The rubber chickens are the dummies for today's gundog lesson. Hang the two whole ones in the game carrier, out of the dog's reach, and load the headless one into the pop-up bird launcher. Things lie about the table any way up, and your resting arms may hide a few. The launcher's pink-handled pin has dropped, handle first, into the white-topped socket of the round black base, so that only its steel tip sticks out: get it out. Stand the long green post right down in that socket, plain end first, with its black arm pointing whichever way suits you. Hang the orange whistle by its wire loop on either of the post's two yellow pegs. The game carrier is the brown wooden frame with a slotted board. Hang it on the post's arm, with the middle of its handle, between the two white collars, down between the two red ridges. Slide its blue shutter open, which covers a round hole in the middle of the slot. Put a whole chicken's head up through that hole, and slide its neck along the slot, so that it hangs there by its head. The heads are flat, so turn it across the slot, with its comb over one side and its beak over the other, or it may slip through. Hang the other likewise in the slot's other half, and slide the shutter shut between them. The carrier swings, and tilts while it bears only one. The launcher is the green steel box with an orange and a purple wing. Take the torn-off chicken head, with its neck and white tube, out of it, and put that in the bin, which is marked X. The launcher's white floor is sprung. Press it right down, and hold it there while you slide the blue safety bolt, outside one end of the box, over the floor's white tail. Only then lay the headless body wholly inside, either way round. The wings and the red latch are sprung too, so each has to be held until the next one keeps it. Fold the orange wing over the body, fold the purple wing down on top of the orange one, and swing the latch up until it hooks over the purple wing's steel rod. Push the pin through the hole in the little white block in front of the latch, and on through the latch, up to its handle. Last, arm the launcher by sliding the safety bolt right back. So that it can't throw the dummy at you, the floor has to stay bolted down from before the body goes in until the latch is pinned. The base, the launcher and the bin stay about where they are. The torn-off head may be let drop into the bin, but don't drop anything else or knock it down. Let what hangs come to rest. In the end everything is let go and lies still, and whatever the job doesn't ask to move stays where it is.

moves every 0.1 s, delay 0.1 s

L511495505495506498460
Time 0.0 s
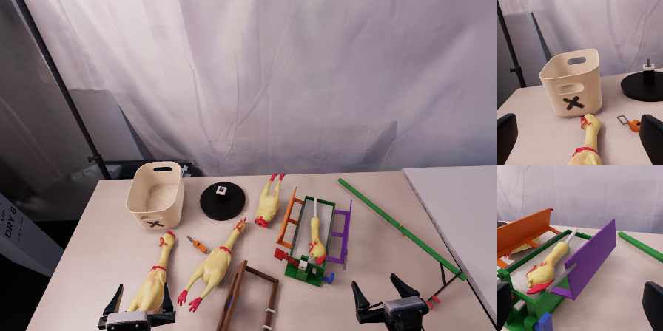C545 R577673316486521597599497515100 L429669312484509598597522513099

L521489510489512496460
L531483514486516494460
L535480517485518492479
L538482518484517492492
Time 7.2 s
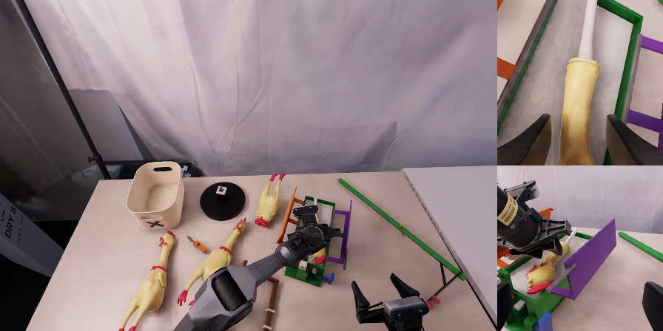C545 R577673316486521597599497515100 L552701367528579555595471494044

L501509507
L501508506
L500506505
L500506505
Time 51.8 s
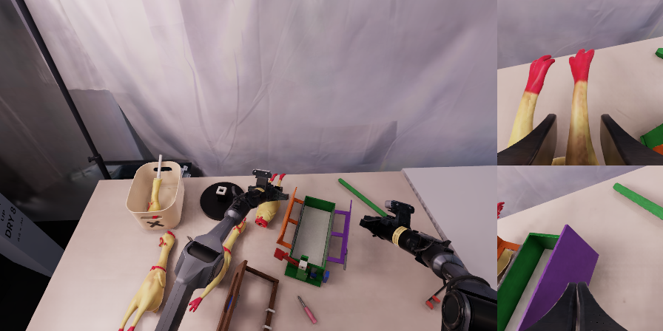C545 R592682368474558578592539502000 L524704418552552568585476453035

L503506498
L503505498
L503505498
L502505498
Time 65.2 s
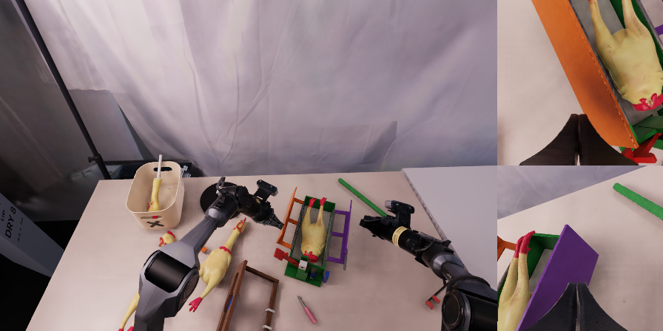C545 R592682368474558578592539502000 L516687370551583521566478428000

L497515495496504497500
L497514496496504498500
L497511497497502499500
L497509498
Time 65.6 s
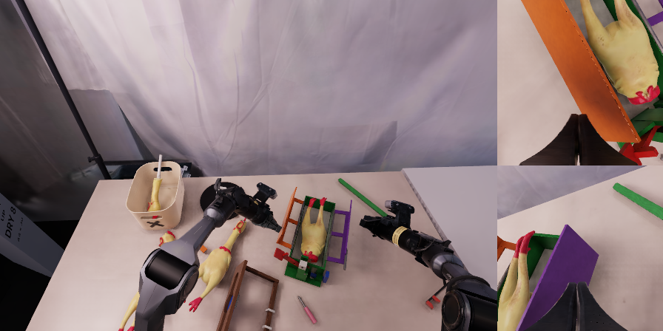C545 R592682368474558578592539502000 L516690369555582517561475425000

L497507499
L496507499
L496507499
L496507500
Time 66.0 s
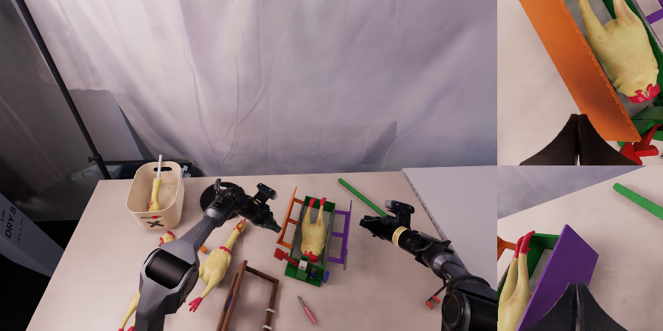C545 R592682368474558578592539502000 L516690369555582516561474425000

L497505500
L498503500
hold
hold
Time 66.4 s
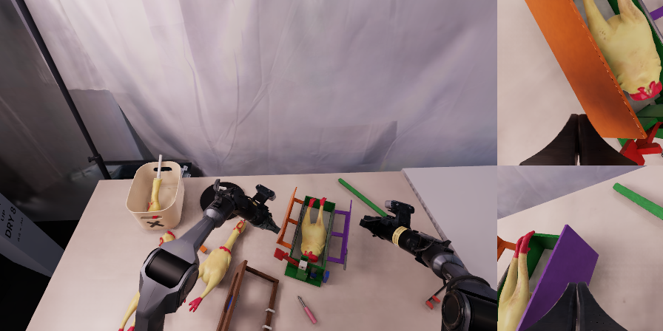C545 R592682368474558578592539502000 L515691369554582516562474426000

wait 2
L506509502
L513518503
L520517502
L525510500
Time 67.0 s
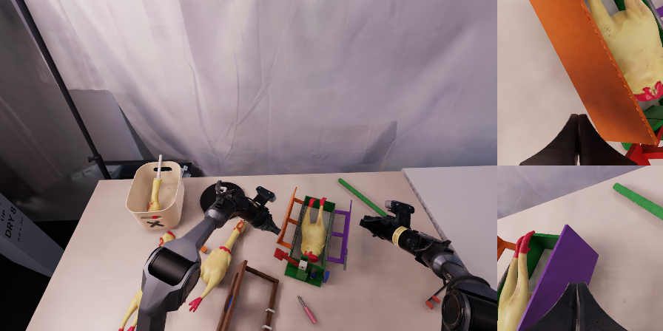C545 R592682368475558578592539502000 L517697369553583514562472427000

L528493499
L528481499503499498500
L527478499
L531480494
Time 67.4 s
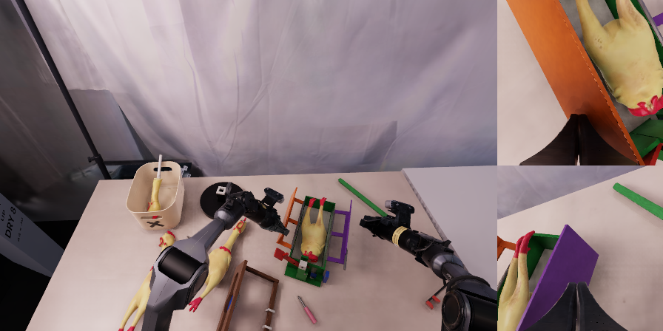C545 R592682368474558578592539502000 L523694370554582517563473427000

R497507509 L535484489
R493514518 L536488486
R491520526 L536494483
R489523528500499501500 L535499482
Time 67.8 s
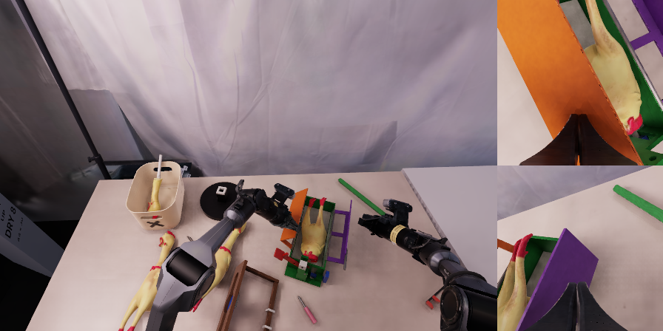C545 R590685373475557578592538502000 L533689368555582518563474427000

R485514524 L529506483
R480504520 L524510485
R475496516 L515510490
R473492514 L509509493
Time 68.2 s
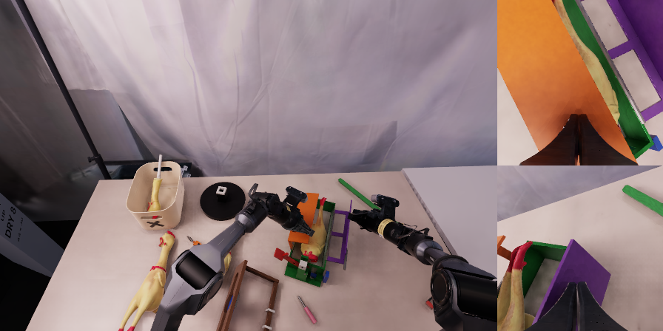C545 R586687379474557578593538504000 L540690365556581518563473427000

R471494512499501502500 L505508495
R465494511499500503500 L503507496
R461497510499499503500 L503507496
R462501509499499503500 L503507496
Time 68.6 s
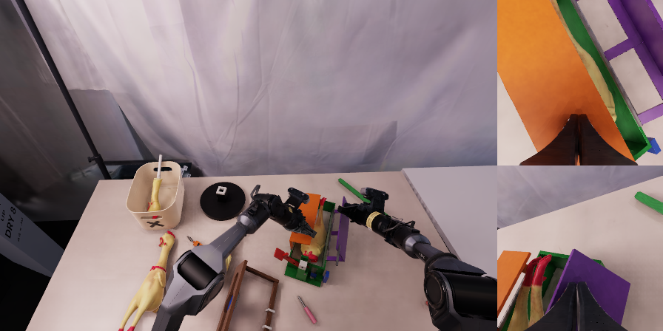C545 R577684383476557579593538501000 L541690365556581518562473427000

R471504506 L502506496
R475507505 L501506497
R478510505 L499505498
R478511505 L498504499
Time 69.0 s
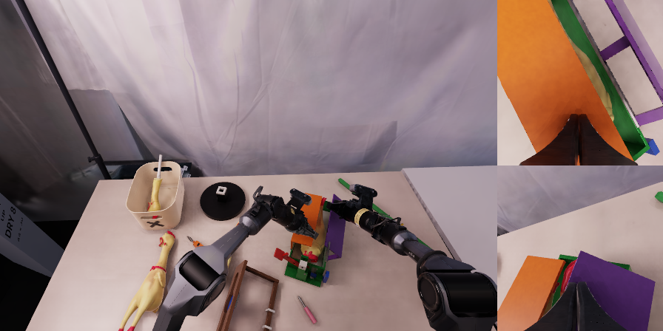C545 R570683385475556579592539501000 L542691364556581517562474426000

R480511504 L498503500
R485511502 L498503500
R489512501 L498503500
R490513501 L498502500
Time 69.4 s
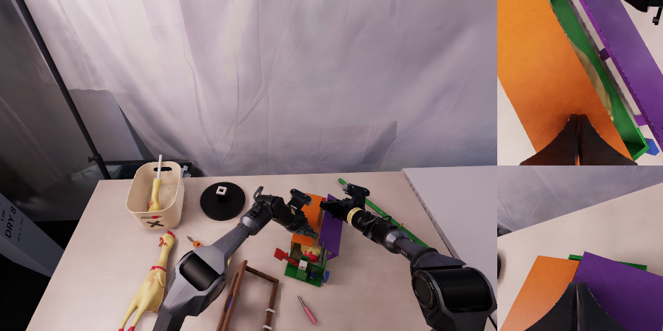C545 R566684387475555579592540502000 L542691364556581517562473426000

R489515501 L499503500
R489516501 L499502500
R490516501 L499502500
R493515499 L499502500
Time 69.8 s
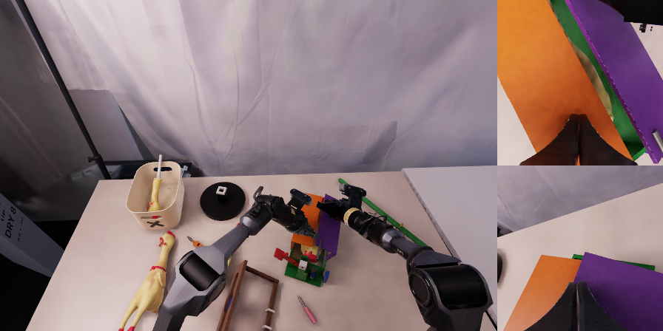C545 R564685387474555580592540502000 L542691364556581517562473426000

R495514498 L499502501
R496513498 L499502501
R496513498497499500500
R496513498497499500500
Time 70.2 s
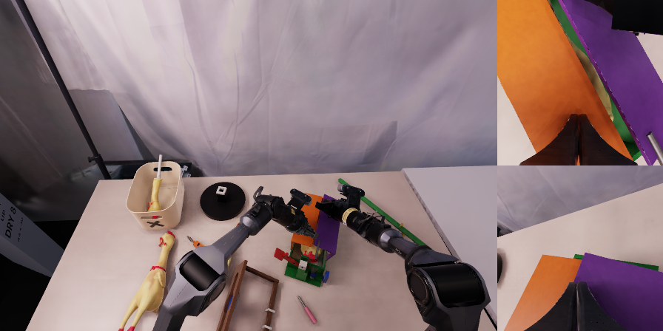C545 R563685388474555580592540502000 L542691364556581517562473426000

R497513498497499500500
R497511498
R499509498
R500507498
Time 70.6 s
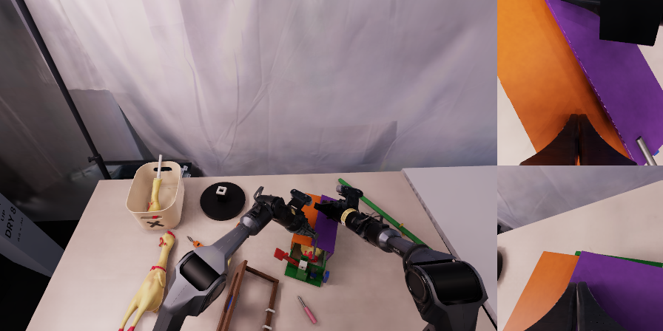C545 R562687388473556579592540503000 L543691364556581517562473426000

R501505498
R501503498
R501503498
R501503498
R502502498
R501502498
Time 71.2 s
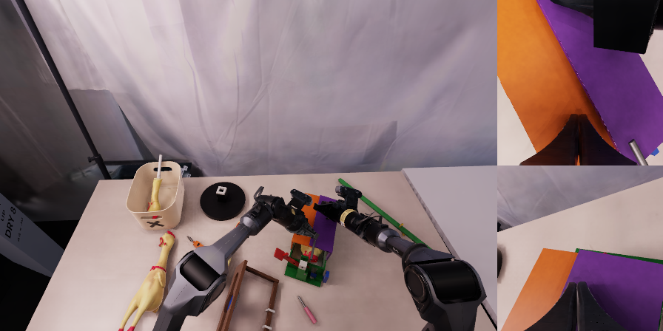C545 R562688387473556578592540503000 L543691364556581517562473426000

hold
hold
hold
hold
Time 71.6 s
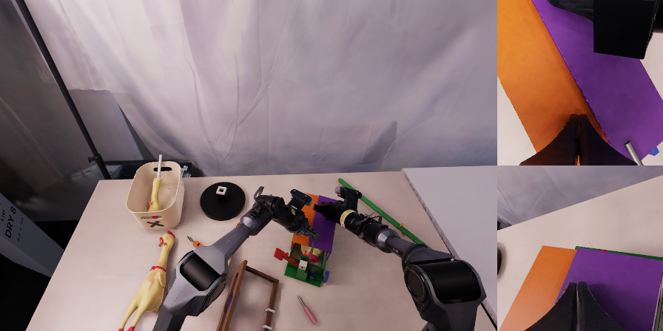C545 R562688387473556578592540503000 L543691364556581517562473426000

hold
R501502500
R501505500
R500504501 L494486498
R500503501 L488472497
R500503501 L486467497
R501503500 L480467497501506498500
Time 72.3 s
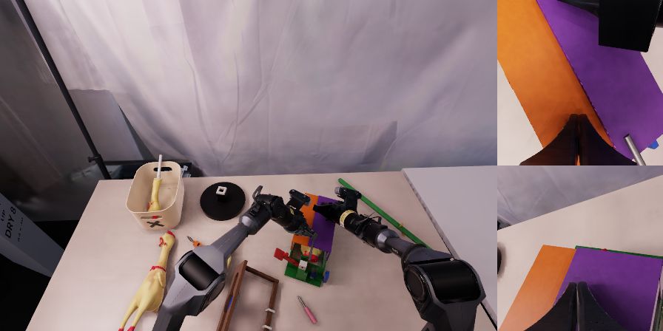C545 R562689387473556578592540503000 L539691362552584513562473427000

R501503500 L477466498504512495500
R501503501 L475470497507519492500
R501503501 L476474495509522490500
R501503500 L479476494512523489500
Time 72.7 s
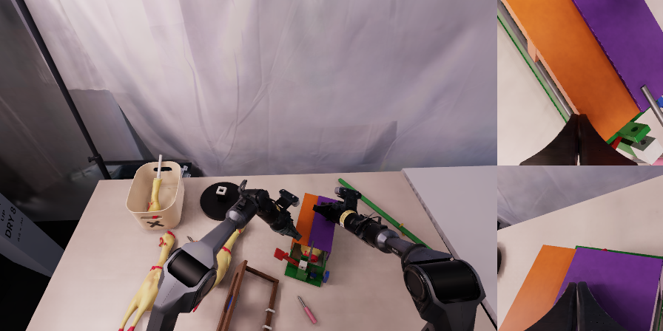C545 R561689387473556578592540503000 L528692361553585503550471418000

R501502500 L481477495514522488500
R501502500 L482478496517521488500
R501502500 L483479499518521488500
L485482500519520488500
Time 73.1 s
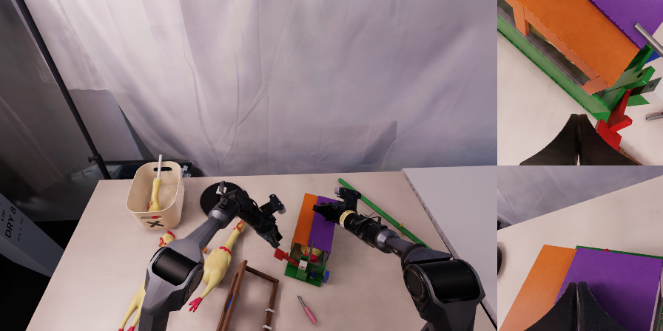C545 R561689387473556578592540504000 L518695358559581496525476406000

R501502500 L486484501520519488500
L488490498519519489500
L491492498518518490500
L496490500515513491500
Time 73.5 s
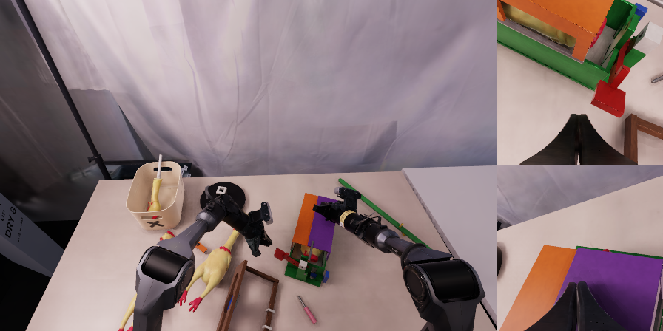C545 R561689387473556578592540504000 L512699355563577492504486401000

L500489500512510492500
L503489499510507493500
L504489499509506494500
L504489500508505494500
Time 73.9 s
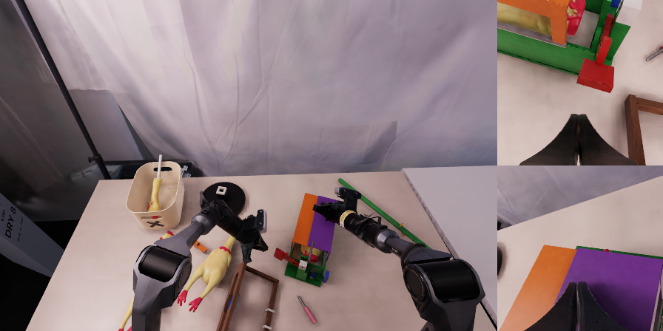C545 R561689387473556578592540504000 L509702352565575488490493401000

L504488503508503494500
L505488503507503494500
L505488503507503495500
L505488504507502495500
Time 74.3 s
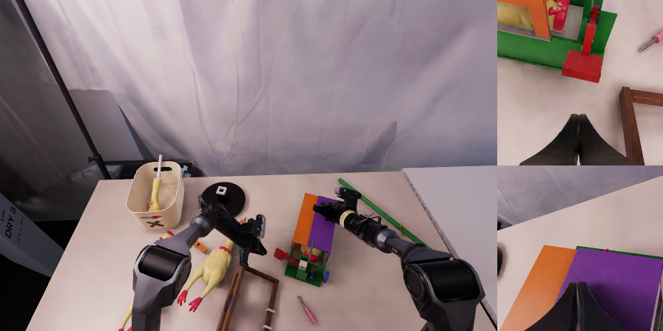C545 R561689387473556578592540504000 L508705351566574486484495401000

L505487504506502495500
L506485505506500496500
L507483506506499496500
L507481507506499496500
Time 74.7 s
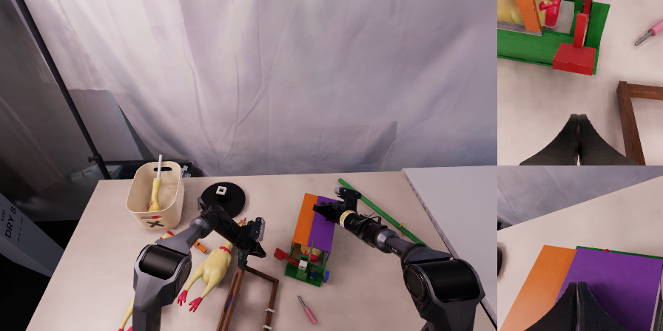C545 R561689387473556578592540504000 L508706349566574485481496402000

L508480508506499496500
L508480509506498496500
L508480509506498496500
L507482508506499497500
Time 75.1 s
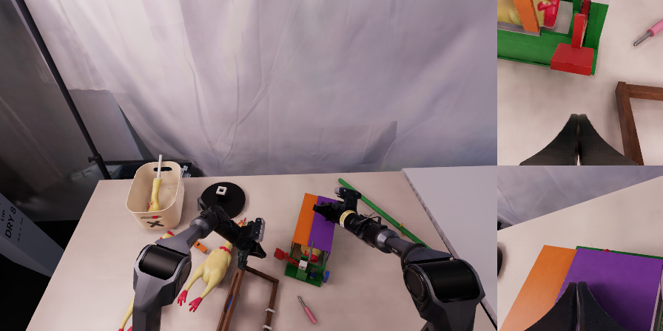C545 R561689387473556578592540504000 L508706349566573485481497402000

L505486507505499498500
L503492505503499498500
L502496503
hold
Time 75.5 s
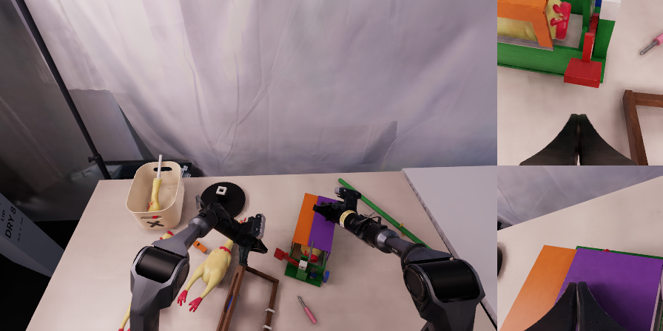C545 R561689387473556578592540504000 L509702351569572489483502401000

hold
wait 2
L508507497
L517514495
L523517492
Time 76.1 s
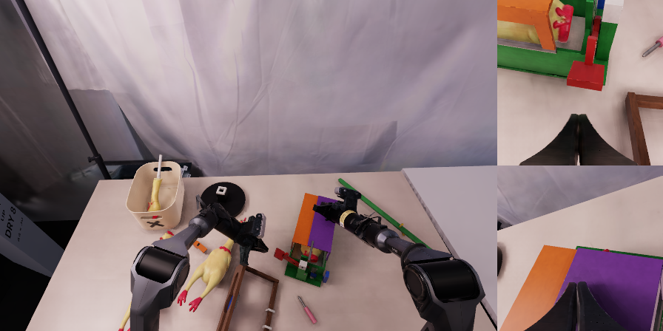C545 R561689387473556578592540504000 L511702352569572491483504401000

L524518489499501501500
L518504491
L512490493
L510480493
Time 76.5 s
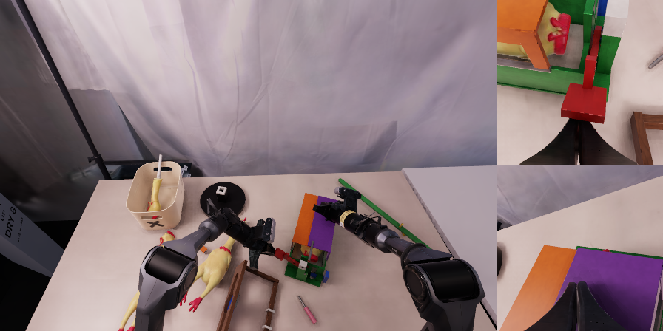C545 R561689387473556578592540504000 L517704350568573491483504402000

L512472491
L515468489
L517468488
L519471487
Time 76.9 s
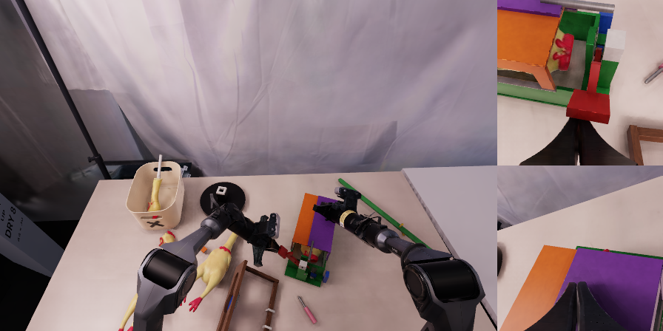C545 R561689387473556578592540504000 L520697350568573492484504401000

L520473486
L522475485
L523476484
L521480485
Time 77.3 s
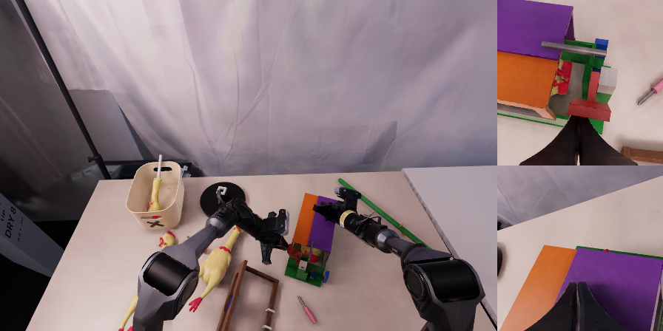C545 R561689387473556578592540504000 L526690348568573491484504401000

L517484487498502499500
L513489489
L511491489
L509494491
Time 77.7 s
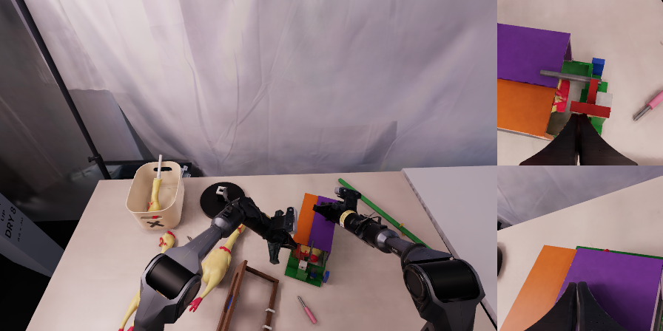C545 R561689387473556578592540504000 L531685346569572491483504401000

L509495490
L510496490
L511496489
L509497490
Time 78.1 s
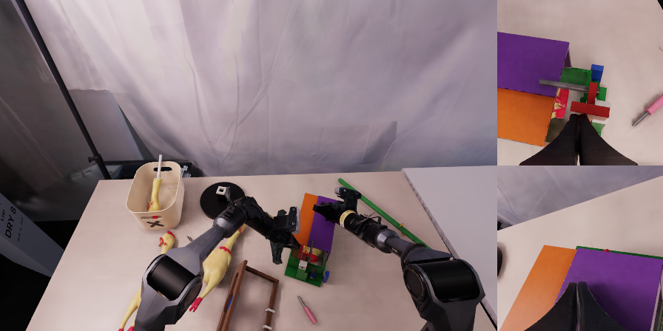C545 R561689387473556578592540504000 L533684345569572491483504401000

L507499492
L505500493
L504500493
L504500493
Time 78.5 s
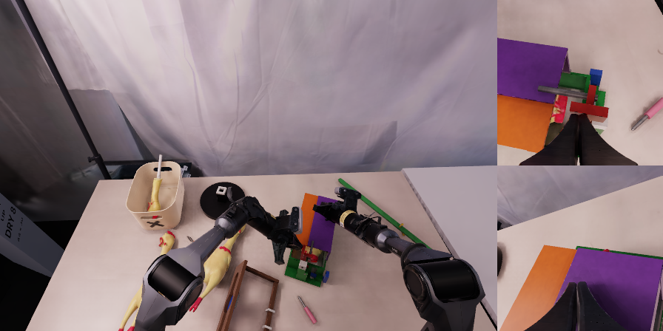C545 R561689387473556578592540504000 L534683345569572491483504402000

L504501493
L503501494
L502501495
L501502496
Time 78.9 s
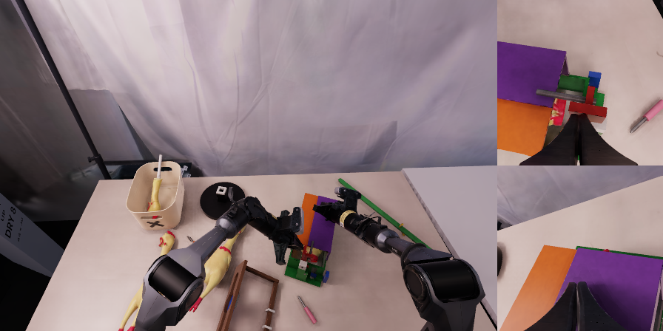C545 R561689387473556578592540504000 L535683344569572491483504402000

L500502497
L500502498
L500502498
L500503498
L500503499
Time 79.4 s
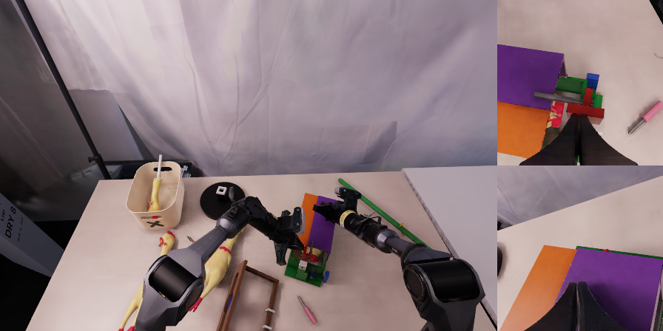C545 R561689387473556578592540504000 L535682344569572490482503402000

L500503499
L500503499
L500502499
L499502499
L500502499
L500502499
R504485489 L500502499
R507469478 L500502499
R512465467500504497528 L499502499
R513462464503508495528 L500502499
R511458466506509493518 L500502499
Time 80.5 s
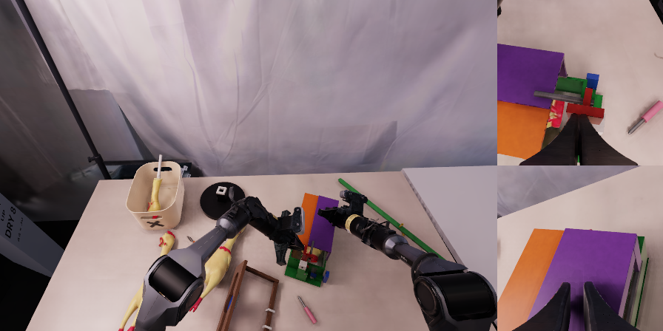C545 R568687377480562576593535495025 L535682344569572490482503402000

R504462479507505496500 L500502499
R501464477507502493500
R500466471506501490500
R500468468505501488500
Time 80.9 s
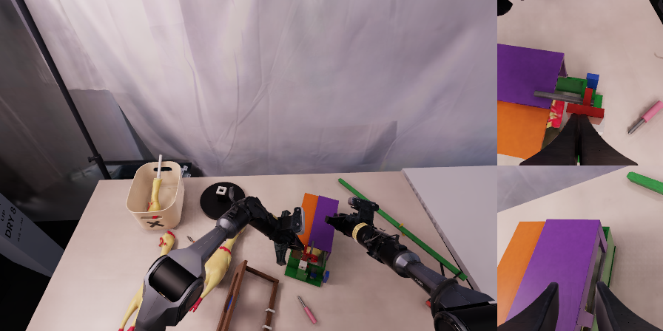C545 R571682367492563577596526489027 L535682344569572490482503402000

R496472466502497486500
R491477463500495487500
R487480468500493489500
R482486469498492493500
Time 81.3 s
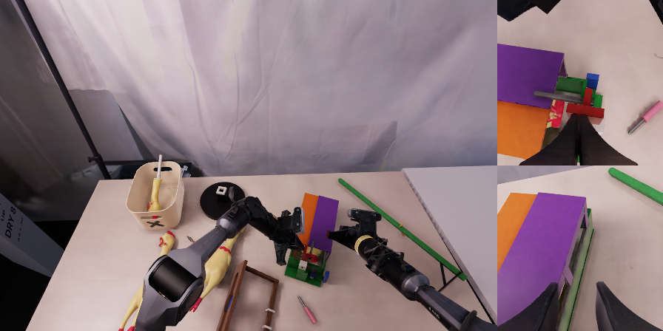C545 R572681354503568573599506490027 L535682344569572490482503402000

R478490470497490495500
R476492471496489496500
R473494472496488498500
R471496472495488500500
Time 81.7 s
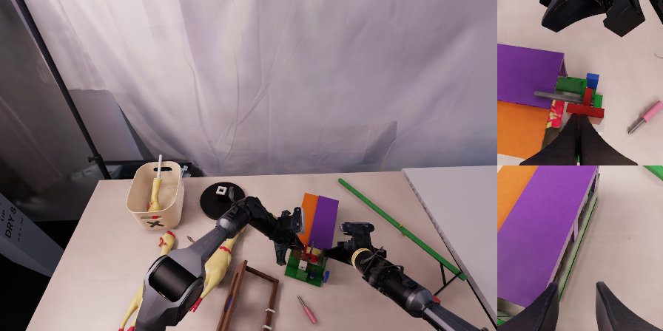C545 R567684343503576565600496500027 L535682344569572490482503402000

R470498474495488501500
R469500474495488502500
R469501473495487503500
R469501474495488504500
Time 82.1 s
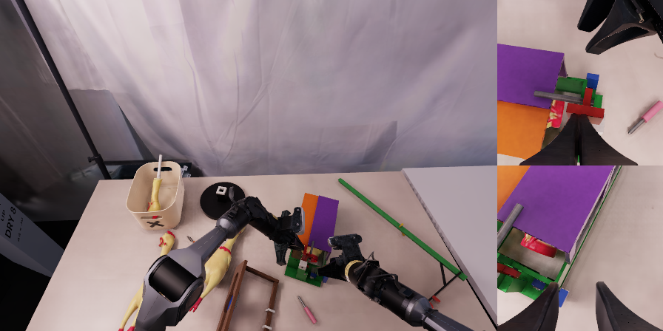C545 R560690332499584554599493512027 L535682344569572490482503402000

R469502474494487504500
R469503474494487504500
R470505474494487504500
R472508473494487504500
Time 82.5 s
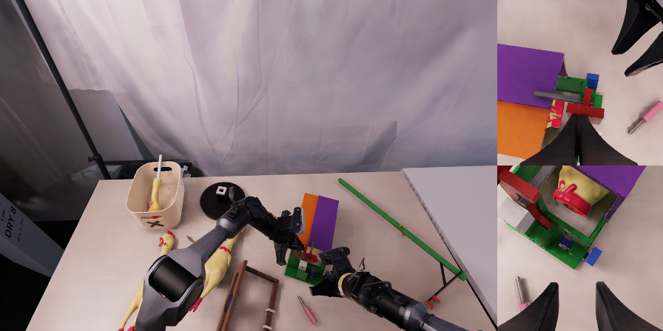C545 R554695323494590543597494524027 L535682344569572490482503402000

R473510473494488503500
R475509476495488503500
R479503485497491504500
R481501489499492504500
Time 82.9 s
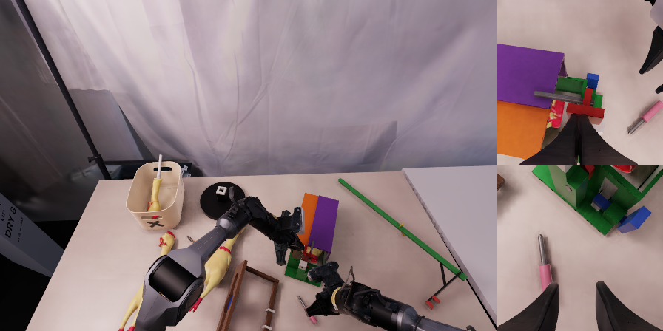C545 R549702312493595530593495537027 L535682344569572490482503402000

R481500490500493505500
R482499491500493505500
R482498494501494505500
R481496497502494506500
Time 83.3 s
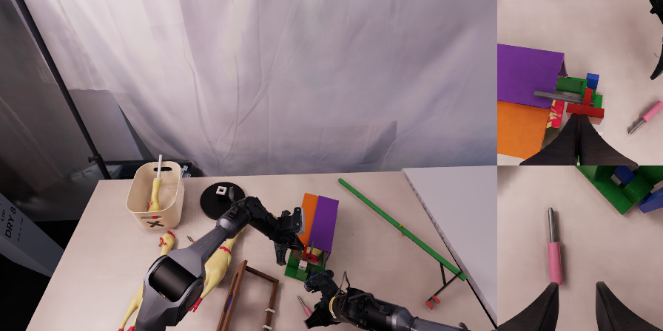C545 R549706307494597524590495543027 L535682344569572490482503402000

R481495499503495506500
R481494500503496507500
R482494500503496507500
R482494500503496507500
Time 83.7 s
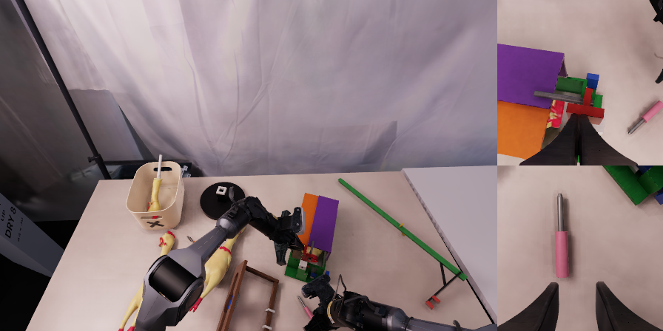C545 R548708304495597522588494547027 L535682344569572490482503402000

R482494501503496507500
R482492503503497507500
R483490505504498508500
R483489506504498508500
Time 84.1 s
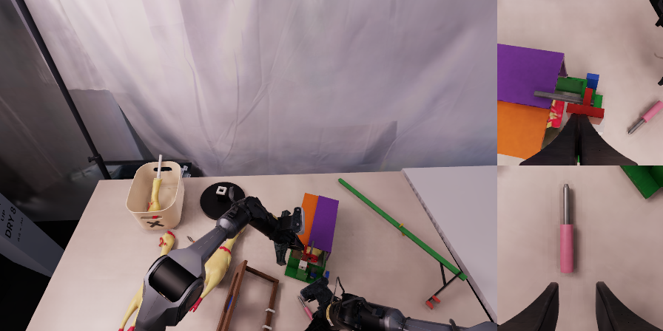C545 R548709303495598520587494548027 L535682344569572490482503402000

R483489506505498508500
R484489507505498508500
R484488507505499508500
R486489506504499507500
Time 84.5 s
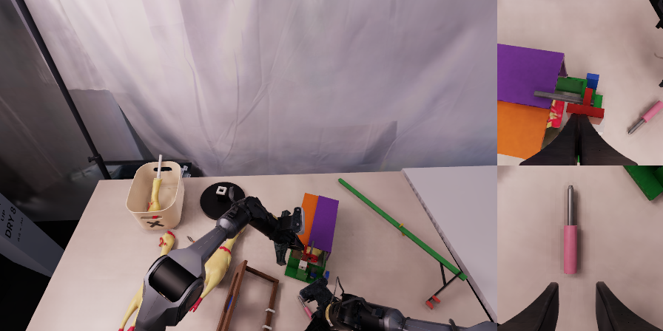C545 R547709303494598521587495549027 L535682344569572490482503402000

R490491504503500505500
R492493504502500504500
R495496503
R498498501
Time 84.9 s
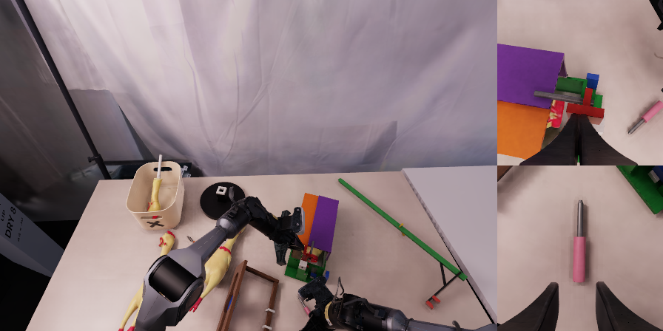C545 R544707304489597523587498550027 L535682344569572490482503402000

hold
hold
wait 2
R500511503
R500521506500501499500
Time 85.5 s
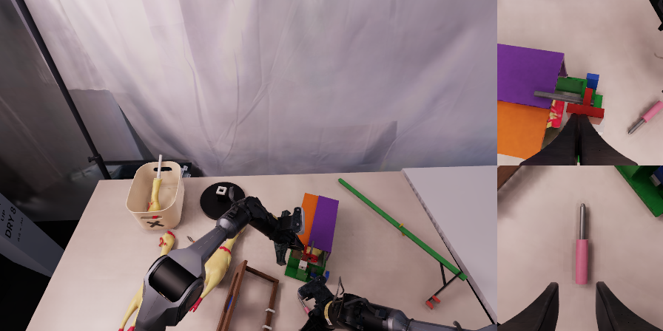C545 R543707304487596524587499550027 L535682344569572490482503402000

R501527507
R504524505499502498500
R505521504
R505518503
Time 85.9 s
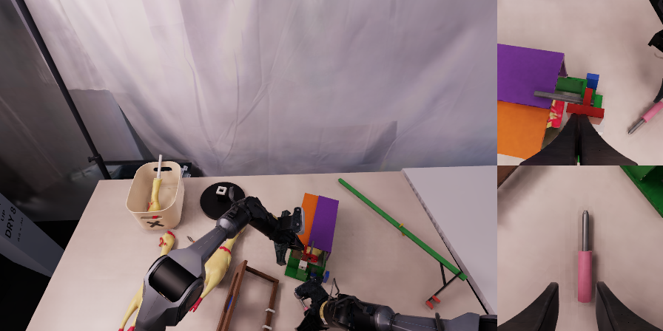C545 R541713307487596524587500549027 L535682344569572490482503402000

R505517502
R505516501
R505515501
R506514501
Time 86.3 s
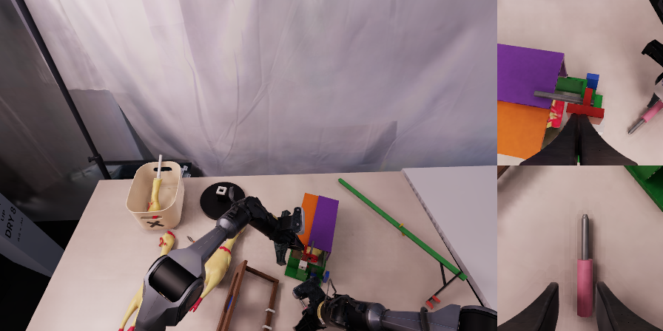C545 R541717308486596524587500548027 L535682344569572490482503402000

R506514501
R506513500
R506511499
R507508498
